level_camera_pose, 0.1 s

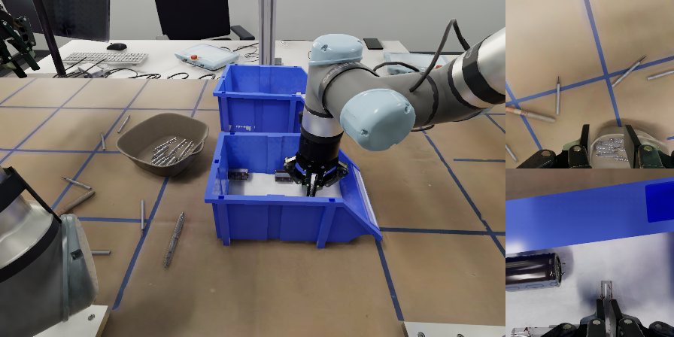R 121 464 439, 0 100 1, 99 0 -16, 9. L -508 254 626, 23 97 -2, 31 -6 95, 34. Camera 508, -1 67 74, 100 2 0
R530616360500600501599500484009 L373563406523597498531494595034

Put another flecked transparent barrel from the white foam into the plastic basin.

R530613360500600501599500484000 L373563406523597498531494595033
